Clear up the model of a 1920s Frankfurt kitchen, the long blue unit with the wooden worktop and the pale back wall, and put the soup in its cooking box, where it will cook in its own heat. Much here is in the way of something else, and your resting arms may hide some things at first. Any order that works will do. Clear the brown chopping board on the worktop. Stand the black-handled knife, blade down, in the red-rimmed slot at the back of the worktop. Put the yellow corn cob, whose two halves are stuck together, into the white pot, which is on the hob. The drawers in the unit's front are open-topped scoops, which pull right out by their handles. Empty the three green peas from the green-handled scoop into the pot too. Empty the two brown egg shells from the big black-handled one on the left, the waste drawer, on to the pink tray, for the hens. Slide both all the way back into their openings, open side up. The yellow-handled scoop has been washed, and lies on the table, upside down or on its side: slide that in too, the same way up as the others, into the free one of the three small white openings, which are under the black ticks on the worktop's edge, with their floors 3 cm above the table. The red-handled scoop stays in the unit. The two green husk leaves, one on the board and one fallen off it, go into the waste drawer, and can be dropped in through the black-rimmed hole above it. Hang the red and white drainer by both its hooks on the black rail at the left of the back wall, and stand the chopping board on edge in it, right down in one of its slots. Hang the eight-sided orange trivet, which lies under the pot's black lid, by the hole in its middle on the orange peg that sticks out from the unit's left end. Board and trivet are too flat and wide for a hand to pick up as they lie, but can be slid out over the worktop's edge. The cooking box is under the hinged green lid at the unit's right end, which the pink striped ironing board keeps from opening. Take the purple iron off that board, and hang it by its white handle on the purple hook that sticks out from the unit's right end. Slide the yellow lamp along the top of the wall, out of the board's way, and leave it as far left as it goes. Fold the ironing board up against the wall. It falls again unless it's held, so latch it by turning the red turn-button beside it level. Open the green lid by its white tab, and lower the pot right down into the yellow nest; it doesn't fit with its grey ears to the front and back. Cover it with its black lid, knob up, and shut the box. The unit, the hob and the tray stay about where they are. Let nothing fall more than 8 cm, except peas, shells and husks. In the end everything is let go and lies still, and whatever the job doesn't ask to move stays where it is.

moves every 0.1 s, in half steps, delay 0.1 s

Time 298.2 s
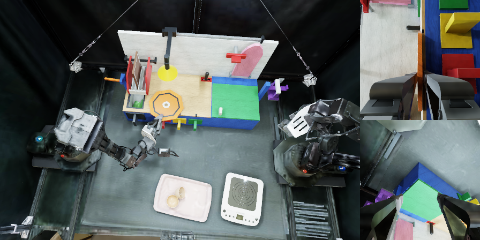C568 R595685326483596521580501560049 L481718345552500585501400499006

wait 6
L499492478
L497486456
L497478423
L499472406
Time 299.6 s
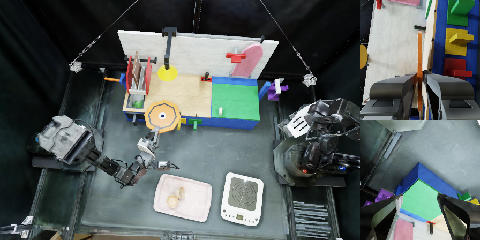C568 R595685326483596521580501560049 L478712329542502590488401508006

L462430509455452440494
L459434510453450439494
L455438508452448440494
L455442501451448442494
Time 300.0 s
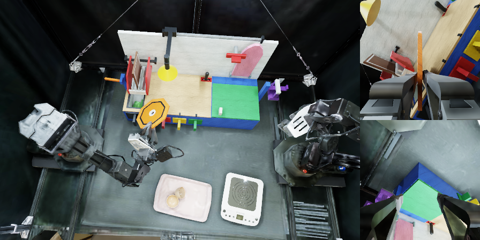C568 R595685326484596521580501560049 L472703328518518597449418525006

L454442491448448443494
L456444485447448444494
L454440479445450448494
L452438475444452450494
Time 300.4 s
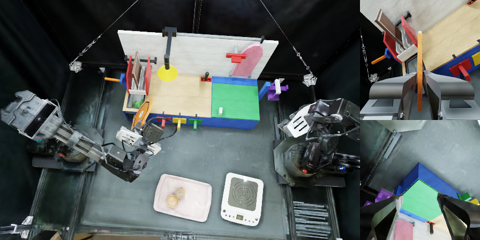C568 R595685326484596521580501560049 L464695324498546589417449524006

L433434502444456454494
L416434526446460458494
L399448570460470469494
L385466596472482481494
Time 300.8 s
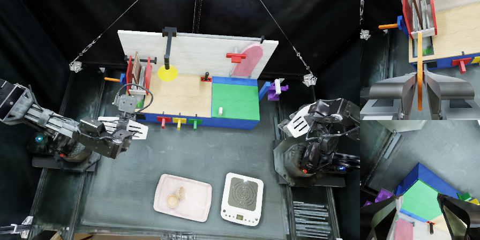C568 R595685326484596521580501560049 L453684324493574567403480511006

L373494605488494493494
L368510602
L369524584505500503494
L372530572509500505494
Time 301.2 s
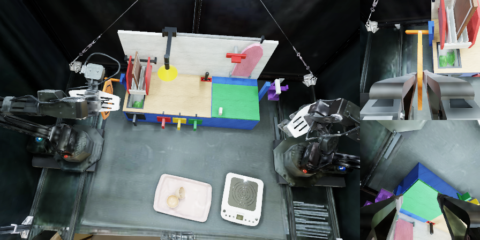C568 R595685326484596521580501560049 L431682341494581559401488507006

L410528567509502505494
L443524571507502504494
L481516582505500503494
L502510593
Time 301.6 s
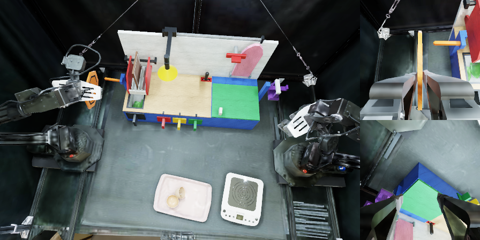C568 R595685326484596521580501560049 L416686353494579561401487507006

L522510591
L533504588
L541500555503504502494
L542498528504506500494
